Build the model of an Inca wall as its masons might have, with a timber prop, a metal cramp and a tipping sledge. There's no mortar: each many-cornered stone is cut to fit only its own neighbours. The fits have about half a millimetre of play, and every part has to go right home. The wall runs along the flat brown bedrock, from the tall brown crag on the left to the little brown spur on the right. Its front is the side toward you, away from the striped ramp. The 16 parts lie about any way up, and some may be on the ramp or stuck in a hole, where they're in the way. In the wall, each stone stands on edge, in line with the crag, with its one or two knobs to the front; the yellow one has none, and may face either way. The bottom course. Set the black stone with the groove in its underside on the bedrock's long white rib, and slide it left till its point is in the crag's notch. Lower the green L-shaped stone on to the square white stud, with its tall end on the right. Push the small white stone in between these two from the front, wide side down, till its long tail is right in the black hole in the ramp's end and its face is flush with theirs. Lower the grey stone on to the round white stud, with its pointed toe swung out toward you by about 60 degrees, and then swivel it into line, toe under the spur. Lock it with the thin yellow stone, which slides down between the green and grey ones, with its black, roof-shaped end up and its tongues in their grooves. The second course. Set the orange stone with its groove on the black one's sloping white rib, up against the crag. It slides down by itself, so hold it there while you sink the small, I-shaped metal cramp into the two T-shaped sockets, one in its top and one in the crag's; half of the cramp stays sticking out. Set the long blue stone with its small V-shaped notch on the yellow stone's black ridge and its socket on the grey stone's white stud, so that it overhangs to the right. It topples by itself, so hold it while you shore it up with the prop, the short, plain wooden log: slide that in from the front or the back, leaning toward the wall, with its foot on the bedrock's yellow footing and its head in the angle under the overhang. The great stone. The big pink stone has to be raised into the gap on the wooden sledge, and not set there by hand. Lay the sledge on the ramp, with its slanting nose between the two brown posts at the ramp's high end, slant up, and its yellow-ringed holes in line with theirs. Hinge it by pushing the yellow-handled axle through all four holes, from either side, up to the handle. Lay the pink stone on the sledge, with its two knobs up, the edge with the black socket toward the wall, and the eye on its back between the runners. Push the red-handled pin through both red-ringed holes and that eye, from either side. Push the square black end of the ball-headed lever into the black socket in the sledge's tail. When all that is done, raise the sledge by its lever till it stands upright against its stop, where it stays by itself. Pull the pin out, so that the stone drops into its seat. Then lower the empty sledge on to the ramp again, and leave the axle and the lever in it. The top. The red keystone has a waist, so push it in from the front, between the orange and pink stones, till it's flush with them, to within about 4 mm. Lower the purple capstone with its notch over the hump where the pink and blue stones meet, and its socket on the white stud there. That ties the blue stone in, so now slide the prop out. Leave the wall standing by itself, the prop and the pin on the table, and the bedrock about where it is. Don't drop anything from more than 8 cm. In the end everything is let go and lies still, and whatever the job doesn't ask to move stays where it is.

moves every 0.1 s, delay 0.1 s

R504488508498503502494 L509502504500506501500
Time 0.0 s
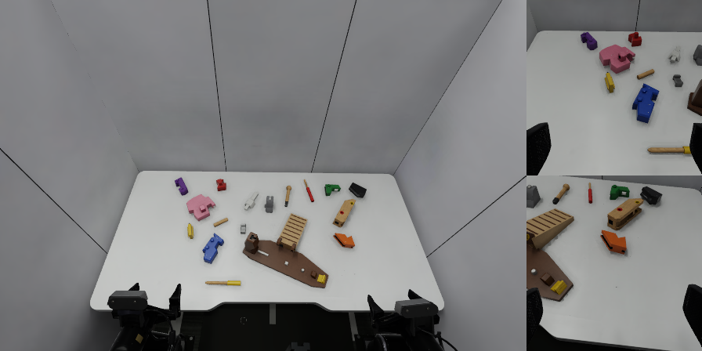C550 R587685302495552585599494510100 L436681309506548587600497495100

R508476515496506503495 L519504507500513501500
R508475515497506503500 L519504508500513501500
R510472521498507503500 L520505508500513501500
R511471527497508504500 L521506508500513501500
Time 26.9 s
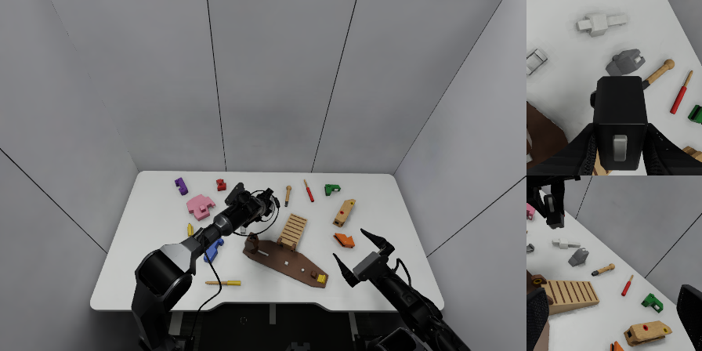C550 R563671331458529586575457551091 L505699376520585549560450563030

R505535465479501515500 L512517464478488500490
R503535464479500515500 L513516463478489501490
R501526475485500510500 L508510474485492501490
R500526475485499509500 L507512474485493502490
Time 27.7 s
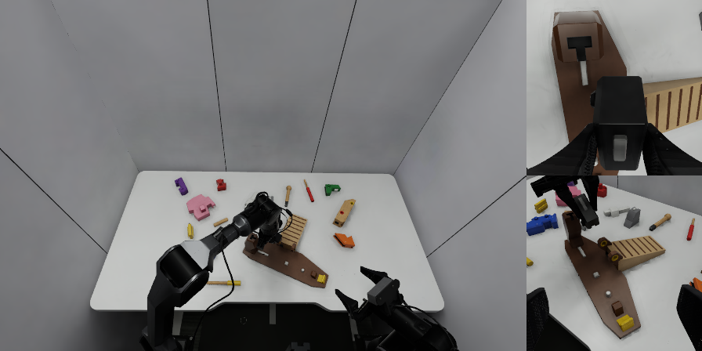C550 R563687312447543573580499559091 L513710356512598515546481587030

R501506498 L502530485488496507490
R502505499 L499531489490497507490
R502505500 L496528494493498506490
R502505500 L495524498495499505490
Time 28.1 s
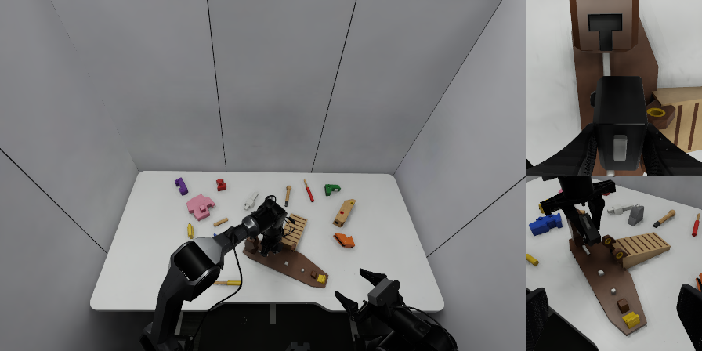C550 R562687312446543572580501559091 L514719352506600504545493589030

R502504500 L495520500496499504490
R502503500 L495514501498499503490
L494511503
L493509504
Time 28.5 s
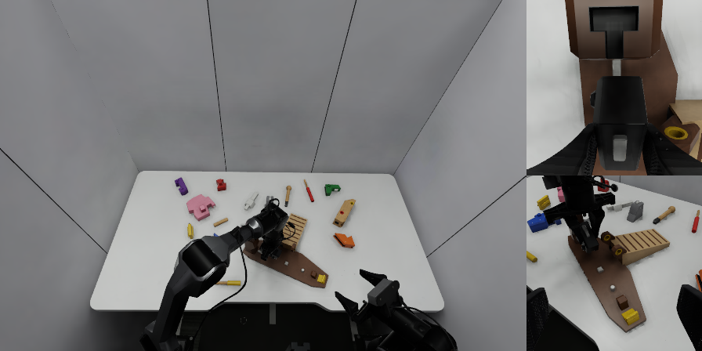C550 R563689311447545572581501559091 L513727351502600499545500589030

L491510503
L490510503
L490510502
L492507502
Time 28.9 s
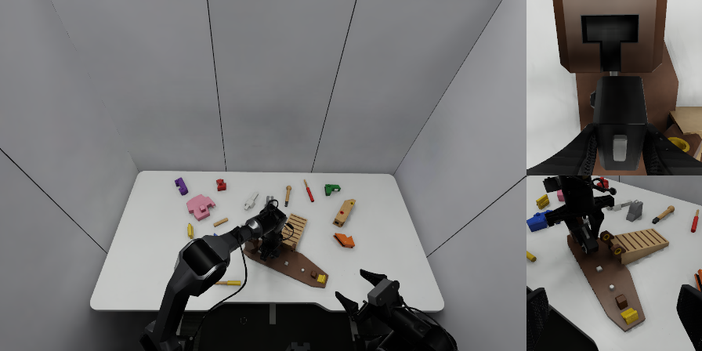C550 R563689312447545572581501559091 L513729352502600500544499590030

L493507501
L493508501
L493507501
L493505501
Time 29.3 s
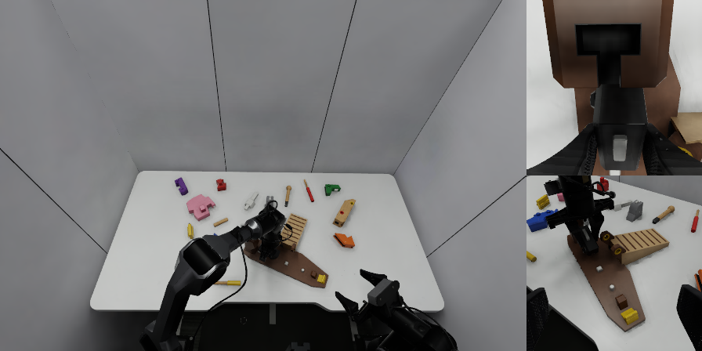C550 R563689311447545572581501559091 L512731352502600500544499590030

L493502501
L494501500
L495501500
L497501500
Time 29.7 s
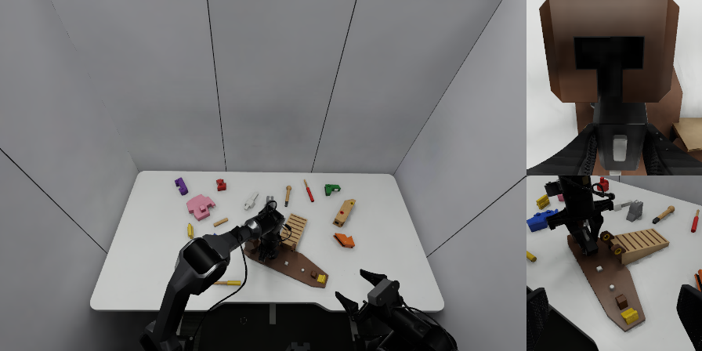C550 R563689311447545572581501559091 L511732352502600499544500590030

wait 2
L498500500500500501490
L497501499501500502490
L497501499501500503490
L497501499502500503490
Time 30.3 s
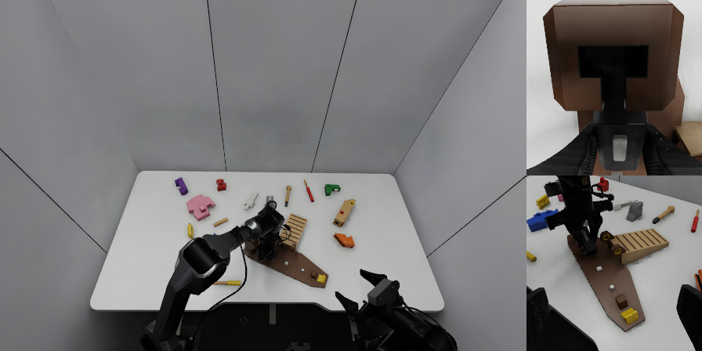C550 R563689311447545572581501559091 L510733352501600500544500590030

hold
hold
L502499498
L503498498
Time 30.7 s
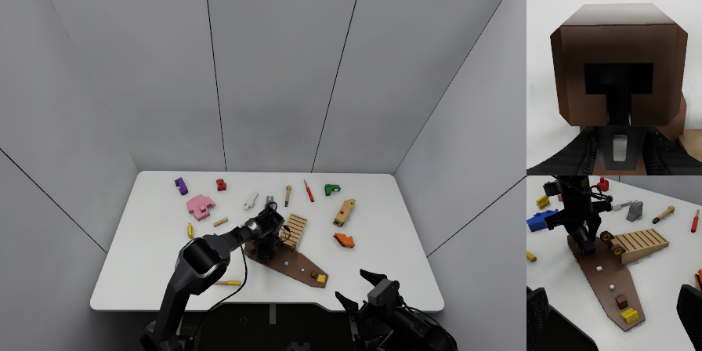C550 R563689311447545572581501559091 L509733352498600501544500590030

L502498499
hold
hold
hold
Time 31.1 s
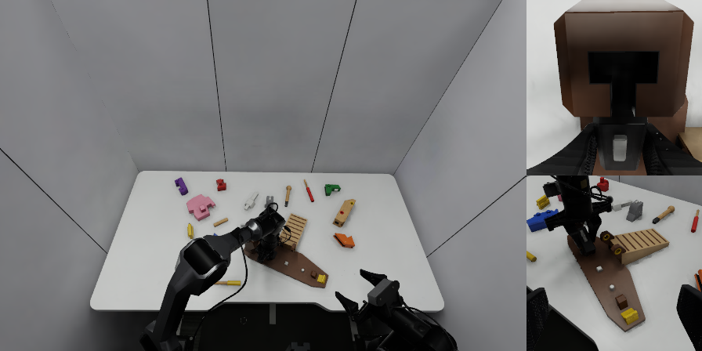C550 R563689311447545572581501559091 L510733352498600501544500590030

L500500500
L501501500
hold
L501501500
L499502501
L498503502
L496503503
L494503504
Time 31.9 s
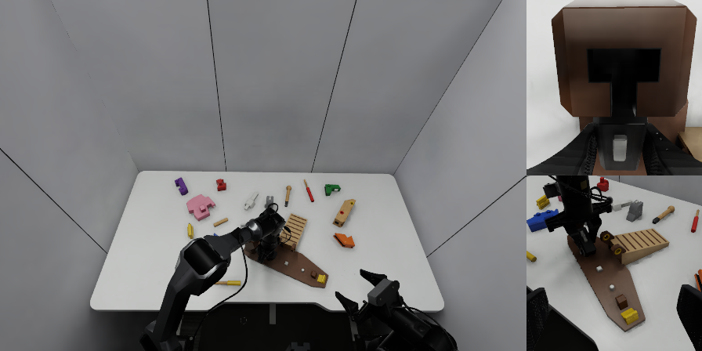C550 R563689311447545572581501559091 L510733352499600501544500590030

L492503504
L490502505
L490501505
L489502506
